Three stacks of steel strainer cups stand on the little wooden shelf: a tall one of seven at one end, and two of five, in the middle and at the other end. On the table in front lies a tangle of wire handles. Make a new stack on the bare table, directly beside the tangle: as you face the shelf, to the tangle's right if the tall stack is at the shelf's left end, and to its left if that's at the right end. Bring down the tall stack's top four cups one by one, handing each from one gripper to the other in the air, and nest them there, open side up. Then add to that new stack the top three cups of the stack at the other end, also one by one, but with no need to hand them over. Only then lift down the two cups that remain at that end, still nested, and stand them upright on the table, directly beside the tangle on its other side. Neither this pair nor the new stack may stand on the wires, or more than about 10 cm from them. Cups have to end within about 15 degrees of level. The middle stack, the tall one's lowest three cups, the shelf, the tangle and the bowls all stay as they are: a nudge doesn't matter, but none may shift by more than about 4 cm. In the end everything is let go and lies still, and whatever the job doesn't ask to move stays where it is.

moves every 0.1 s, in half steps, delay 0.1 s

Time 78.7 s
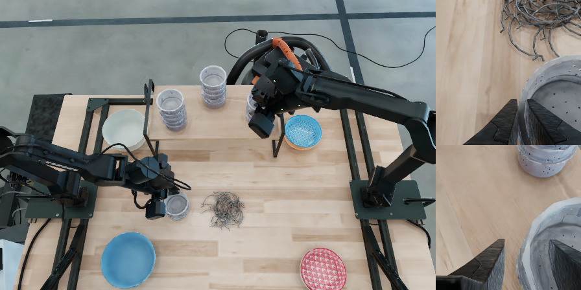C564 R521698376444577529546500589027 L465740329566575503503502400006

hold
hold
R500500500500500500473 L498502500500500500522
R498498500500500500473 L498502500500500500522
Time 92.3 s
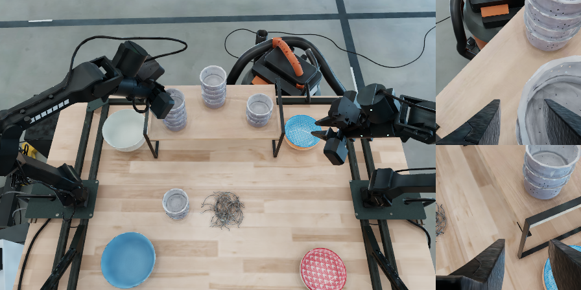C564 R558687355433567532543499590027 L459693388550576542564501423027

hold
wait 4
L500500500500500500473
L500502500500500500473
L502500500500502500484
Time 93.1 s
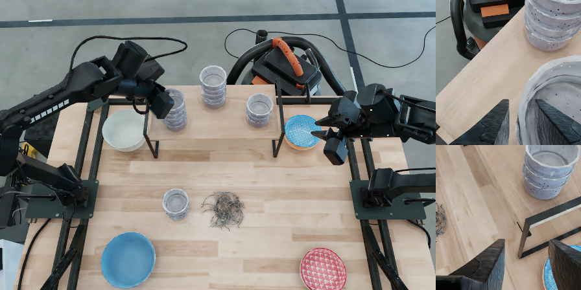C564 R558687355433567532543499590027 L459693388550576542564501423011

L500502500500500500494
L500502500500500500494
L500500500500500500494
L500480500
L500458500
L501450488500504500494
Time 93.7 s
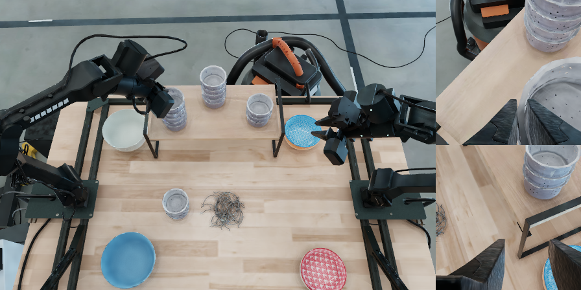C564 R558687355433567532543499590027 L459690388550576542564501423006

L504454476500508500494
L509484436500520500494
L513508403500528500494
L514532381500536500494
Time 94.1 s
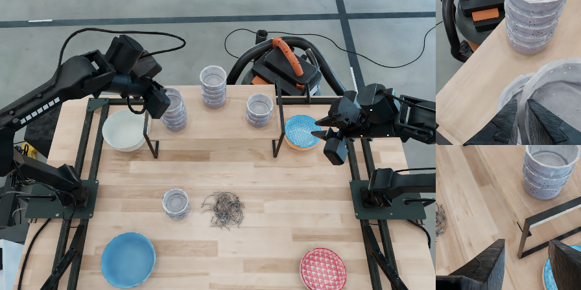C564 R558687355433567532543499590027 L460685380553576538557501418006

L515536375502538500494
L514556383500540498494
L516574393500538498494
L514596409500536500494
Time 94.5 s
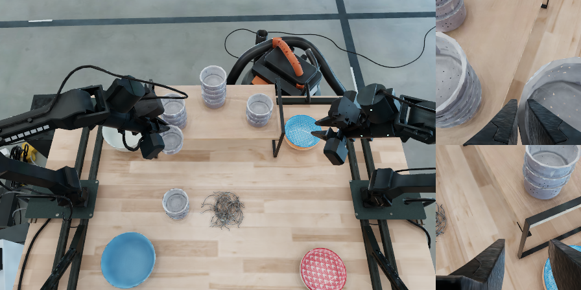C564 R558687355433567532543499590027 L463694356561576522533501406006

L514604417500536500494
L511600435500532500494
L510588443500528498494
L507560460502518498494
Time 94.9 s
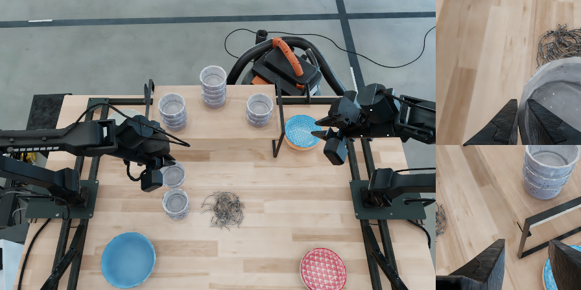C564 R558687355433567532543499590027 L465714340565576507510501401006

L504540474502512500494
L505514490
L502504496
hold
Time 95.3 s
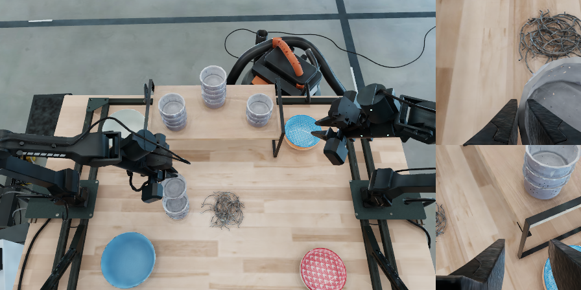C564 R558687355433567532543499590027 L466721336565576503503502400006

hold
L499502486
L500504472
L498510466
L498516466
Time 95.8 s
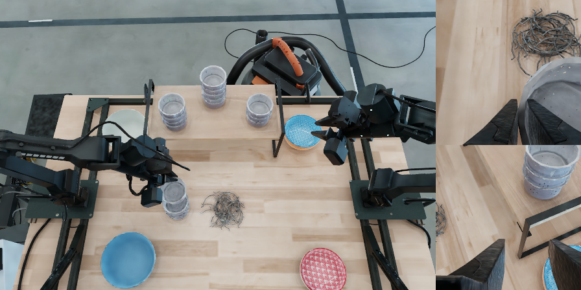C564 R558687355433567532543499590027 L466721332565576502502502400006

L498524478
L501528492
L500528502
L500524500
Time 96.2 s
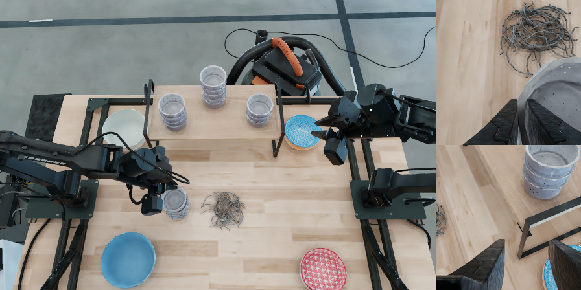C564 R558687355433567532543499590027 L466726328565576503502501400006

L500514500
hold
hold
hold
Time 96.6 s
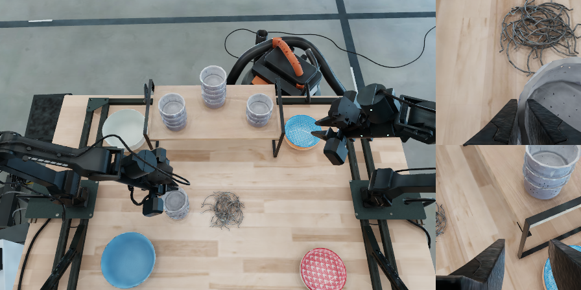C564 R558687355433567532543499590027 L466728328566575503502501400006

L500500500500500500522
L500500500500500500522
L500500500500500500518
hold
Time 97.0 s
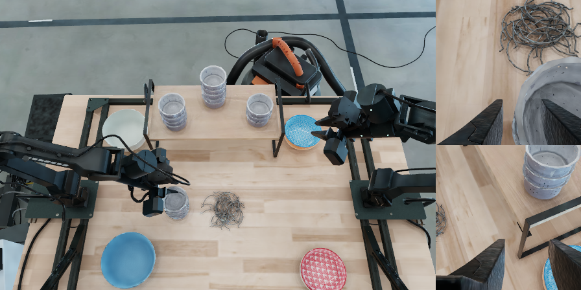C564 R558687355433567532543499590027 L466728328565576503502501400025

hold
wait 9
L496482500
L494466500
L491442517500492500500
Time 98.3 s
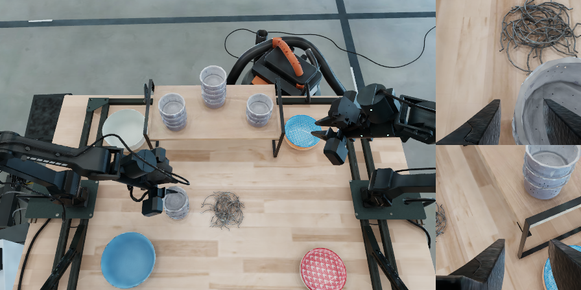C564 R558687355433567532543499590027 L465727328565576503502501400027

L487428535500484500500
L484418563500474498500
L482416579500466498500
L481418593500462500500
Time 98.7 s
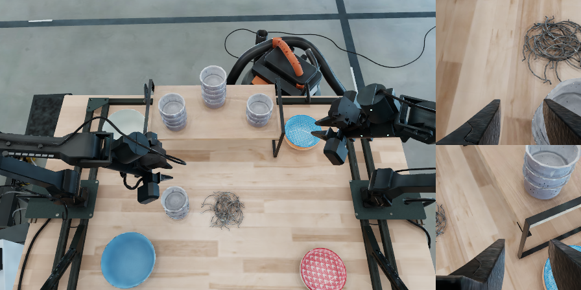C564 R558687355433567532543499590027 L463713337564576511515502401027

L481424595500462500500
L483434603500464498500
L482446607500466500500
L482456615500466500500
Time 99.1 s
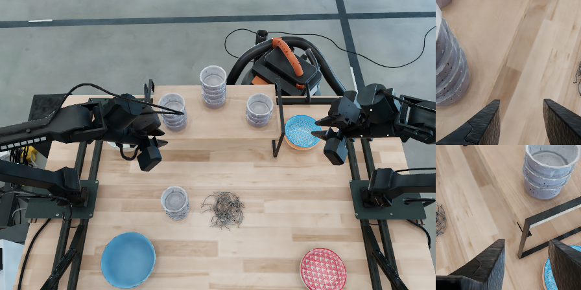C564 R558687355433567532543499590027 L459699357559575528540502408027

L484464615498468500500
L487472603498472500500
L488474587500476500500
L492482558500484500500
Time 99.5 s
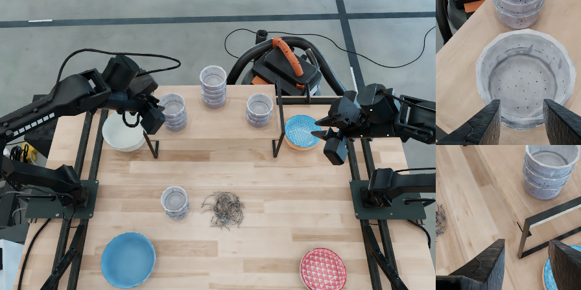C564 R558687355433567532543499590027 L456692379552576539558501419027

L495488538500488498500
L499496518
L500496506
hold
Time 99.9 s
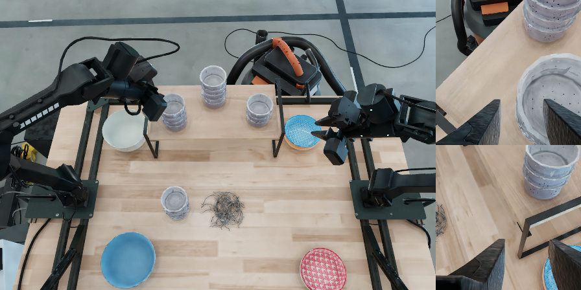C564 R558687355433567532543499590027 L455690385550576542564501423027

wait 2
L509514509
L519532515
L519542515
L515538511
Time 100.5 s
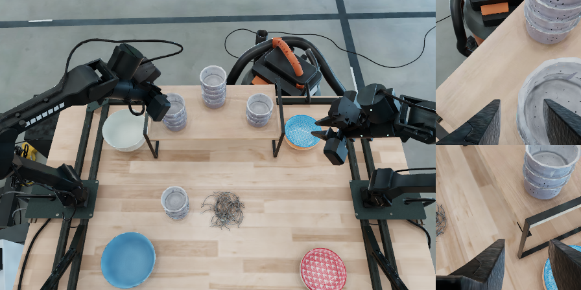C564 R558687355433567532543499590027 L457694387550576542564501423027

L508522505
L502508500
hold
hold
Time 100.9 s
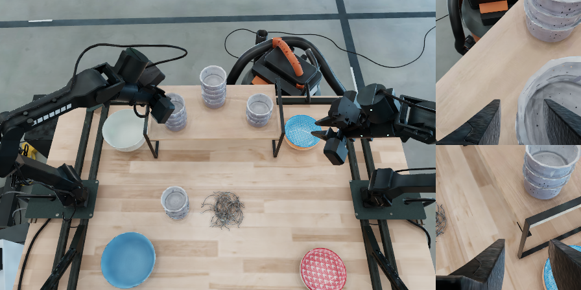C564 R558687355433567532543499590027 L458698388550576542564501423027

L500500500500500500473
L500500500500500500473
L500500500500500500484
L500500500500500500494
